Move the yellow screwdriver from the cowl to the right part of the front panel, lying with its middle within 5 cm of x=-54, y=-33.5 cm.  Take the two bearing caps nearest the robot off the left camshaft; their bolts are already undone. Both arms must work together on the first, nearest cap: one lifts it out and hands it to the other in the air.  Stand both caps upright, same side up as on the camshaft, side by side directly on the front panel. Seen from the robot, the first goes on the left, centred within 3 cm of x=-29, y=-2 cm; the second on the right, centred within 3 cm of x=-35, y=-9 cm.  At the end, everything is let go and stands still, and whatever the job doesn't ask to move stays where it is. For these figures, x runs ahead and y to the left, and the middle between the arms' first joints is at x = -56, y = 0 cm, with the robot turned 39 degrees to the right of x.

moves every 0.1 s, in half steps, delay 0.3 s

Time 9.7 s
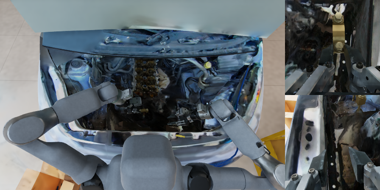C563 R534748334425566497494497600035e646704263 L504749341550586504507500400016e401649286

R438482553500492494500
R457486537500494496500e462452563
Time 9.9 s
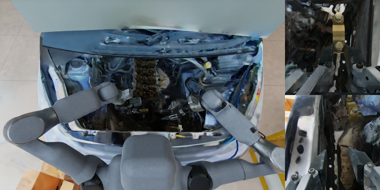C563 R527746339427568494490498599035e643698274 L504749341550586504507500400016e401649286

R480492522e478468530
R495498512
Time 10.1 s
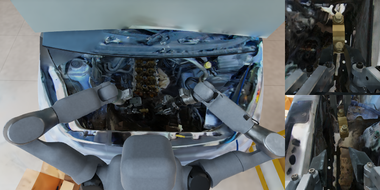C563 R521744344428569491487499599035e639692284 L504749341550586504507500400016e401649286

R500498504
hold
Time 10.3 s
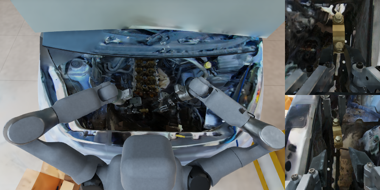C563 R518744346429570490485499599035e636690288 L504749341550586504507500400016e401649286

hold
hold
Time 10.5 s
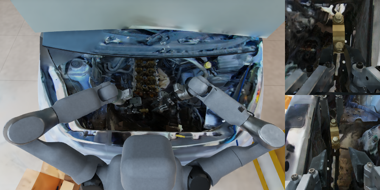C563 R518743347429570490485499599035e636689288 L504749341550586504507500400016e401649286

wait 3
R488512499
R478524496
R471534488
R469534488
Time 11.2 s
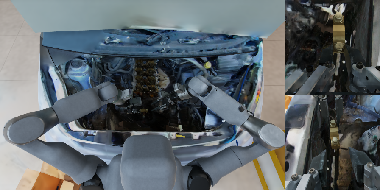C563 R517744347429570491486498599035e636689289 L504749341550586504507500400016e401649286

R473528490e487486515
R479524489e489484511
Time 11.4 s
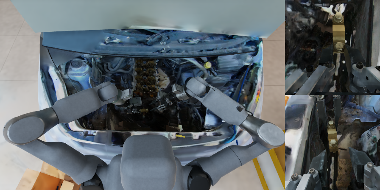C563 R514747347429570491486498599035e635689290 L504749341550586504507500400016e401649286

R492514495500500498465
R498504496500500498465
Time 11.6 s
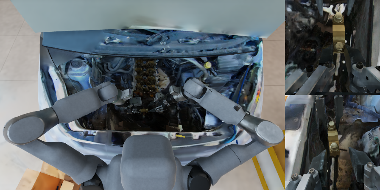C563 R511749346428569491486499599035e634688292 L504749341550586504507500400016e401649286

R500500498500500500474
R500500498500500500485
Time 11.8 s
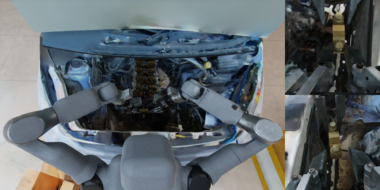C563 R510751346429570491486499599026e633687293 L504749341550586504507500400016e401649286

R500500498500500500485
R500500500500500500485
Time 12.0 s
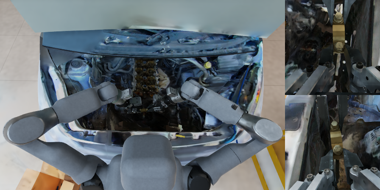C563 R510751346429570491486499599016e633687293 L504749342550586504507500400016e401649286

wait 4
L500502500500500500523
L500502500500500500523
L500502500500500500520
L500500500500498500507
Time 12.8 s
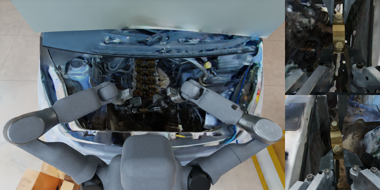C563 R510751345429570491486499599016e633687293 L504749341550586504507500400018e401649286

hold
hold
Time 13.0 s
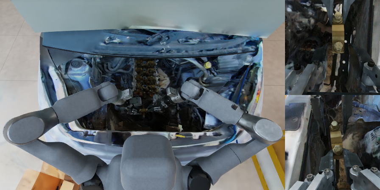C563 R510751346429570491486499599016e633687293 L504749341550586504507500400037e401649286

hold
hold
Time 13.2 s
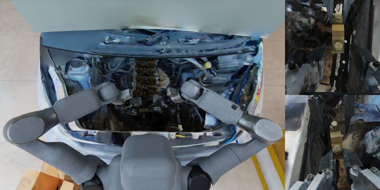C563 R510751346429570491486499599016e633687293 L504750341550586504508500400038e401649286

L486476501
L472454498
L471462546502480498510
L478482588504460498510e519480491
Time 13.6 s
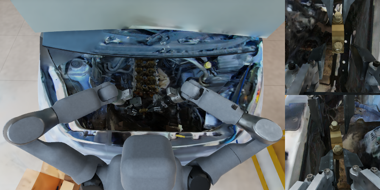C563 R510751346429570491486499599016e633687293 L503748340550586503508499400038e400649284

R483502483 L486510611504450498514e541474515
R465504466 L493526619504446500509
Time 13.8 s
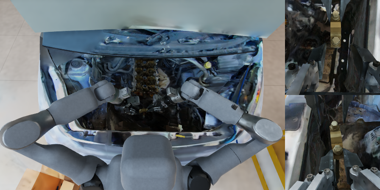C563 R510751346429570491486499599016e633687293 L501743344551586507513500401040e399648282

R437508434500500500490e485472509 L495536619502444498511
R420512420500502500490e477462516 L496538615502446498508
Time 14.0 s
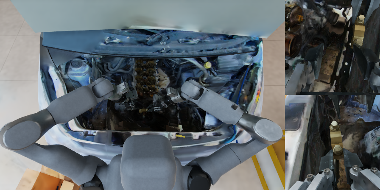C563 R510751345429570492487499599016e633686293 L500743356550585517531501405048e402647283

R415518404 L500542612502446498509e573488561
R413518402500500496490 L504546612504446498506e583492568
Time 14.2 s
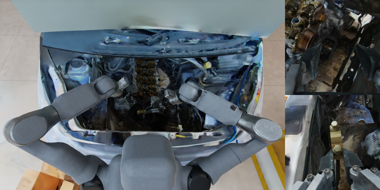C563 R503751341428569493489499599016e632685294 L500747369546584528551501414055e407645288

R408516398500500498490 L498556610504446500506
R408516396500500498490e428440551 L500562604502446500500
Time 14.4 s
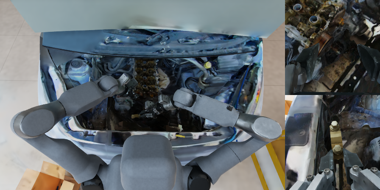C563 R493753331428570494491499600016e628681298 L500751384539583540571501429061e415644295

R425534411e422440552 L507570600502446498500
R447556430 L509574600504446498500e545576599
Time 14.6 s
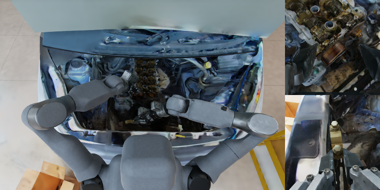C563 R486754324428570495492499600016e624678301 L500755393532582547581502441064e421645301

R473566460 L509578592502448498500e533596600
R492566476 L514576585502450494500
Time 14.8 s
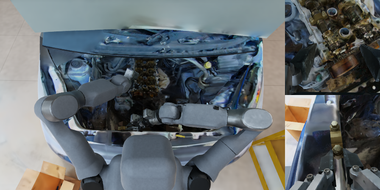C563 R477756316428569496493499600016e617674307 L500762404523582553591501459066e428649310

R504550494e483510519 L515556567502464496500
R504534494e487502511 L510540549502474498500e516572549
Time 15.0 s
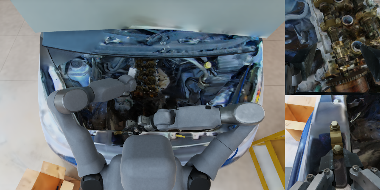C563 R473762311429570495492498600016e612673311 L499770414511581557597502478066e433657319

R502518498500502500521 L504516528502486498500e492550527
R502508498500502500521 L508510505
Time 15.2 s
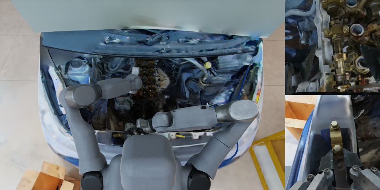C563 R473767311429570495492499600016e610674313 L500776421504581558600501492066e436665326

R502504494500500498518 L504498502
R502502496500500498507
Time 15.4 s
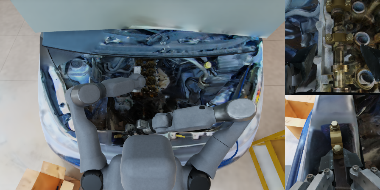C563 R473768311429570496492498600017e609674314 L500778425501581559600500498066e437669329

hold
hold
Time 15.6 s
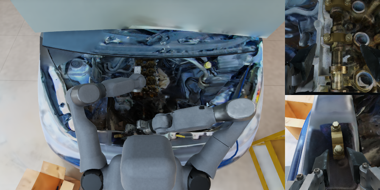C563 R474769311429570496493499600034e609674314 L500778425501581559600500498066e437670329

hold
hold
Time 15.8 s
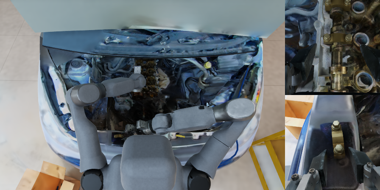C563 R474769311429570496492499600035e609674314 L500778425502580559600500498066e437671329

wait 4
R506478500 L500506504
R512456501 L500512506
R535432513500504502500 L499518510e481540515
R558422522502508502500 L499522512e473552518
R585436538502514502505e592490383 L501528512
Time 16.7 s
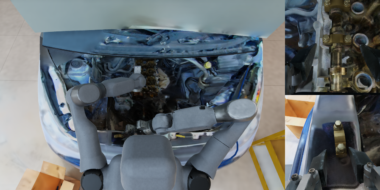C563 R475765310430571495492499600035e611673311 L501779426502580559600499498066e436672330

R602456545502518502505e593510371 L503526514
R614470552502522502507 L499520514e485546513
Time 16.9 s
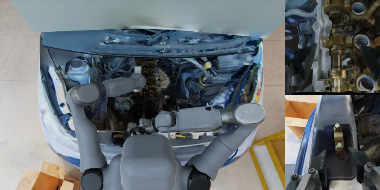C563 R481758312430571496494500600035e618671303 L500781427501580560600500498066e435676331

R614470550500520502505 L499520510e477554514
R612468548500520502506e569564375 L502520506
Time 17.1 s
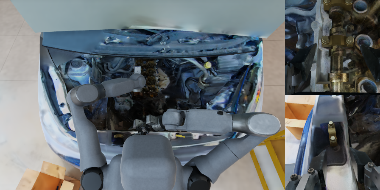C563 R491754316429571500500499600038e627672291 L501783429502580559600499498066e434680333

R610466552500522504500e554570382 L502514504
R606468550500522504506 L500510506e486534505
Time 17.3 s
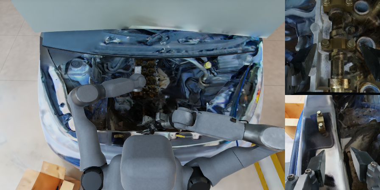C563 R502752319430571504505499600042e636677279 L500785430501580560600500497066e432684334

R598468549500520504500 L500510506e484540507
R571474537502516504500 L500514502
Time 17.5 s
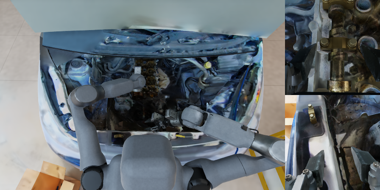C563 R517748325431571510514499599045e643687265 L500787431501580560600500497066e431688335

R550480528502512502500 L500510504
R527490512 L500506502500500500460
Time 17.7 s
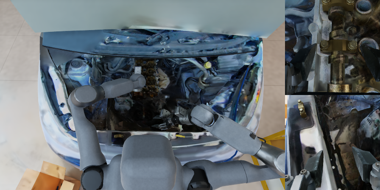C563 R524747328431571513518499598048e645692259 L501788431502580559600500497066e430690335

R511494507 L500502500500500500460e496514502
L502500500500500500460e496512500
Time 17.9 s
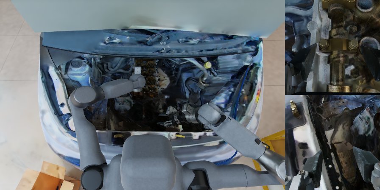C563 R529745330431570517522499597048e646695254 L500789431502580559600500498066e430692335

L500502500500500500460
L500500500500500500460
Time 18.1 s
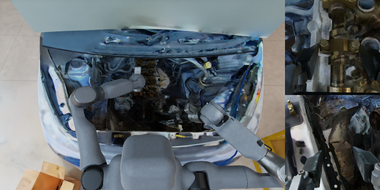C563 R530744331431570518523498597048e646695253 L501789432502580559600500497054e429693336

L500500500500500500460
hold
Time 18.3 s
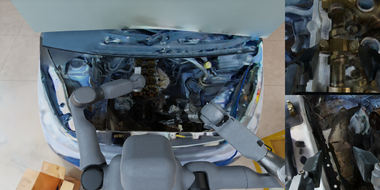C563 R530744331431570518523498597048e646695253 L501789432502580560600500498054e429693336

hold
hold
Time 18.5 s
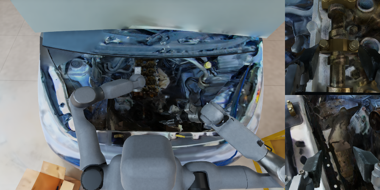C563 R530744331431570518524499597048e646695253 L501789432502580560600500498054e429693336

hold
L500474498
L500448496
L500414472502514500490
L500398444502530500490e423450456
L498400416502544500490e399448437
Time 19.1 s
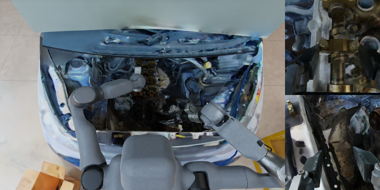C563 R530744331431570518524499597048e646695253 L500785431501581559600500498054e427691334

L503408398500552498490
L500420384500556500490
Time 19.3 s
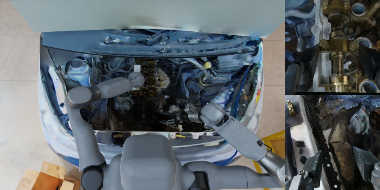C563 R530744331431570518524499597048e646695253 L500776426507581559599501488054e421686330

L497426382502554500490
L499444374500554500490e423460409
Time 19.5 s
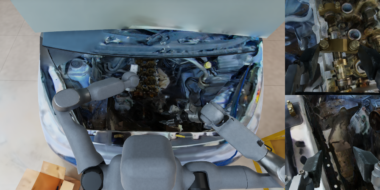C563 R530744331431570518524499597048e646695253 L500767415518581556595500470054e410681323

L501454370500556500490e433462409
L492474368502554502490
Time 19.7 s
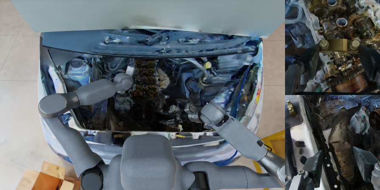C563 R530744331431570518524499597048e646695253 L499760403529581552587500452054e401678315

L492486366500552500490
L496496360498552500490e452494421
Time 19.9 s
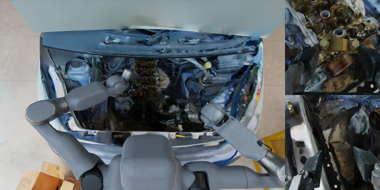C563 R530744331431570518524499597048e646695253 L500754386541580543572500431054e392675304

L496496364500550500490e462486423
L494498364502548500490
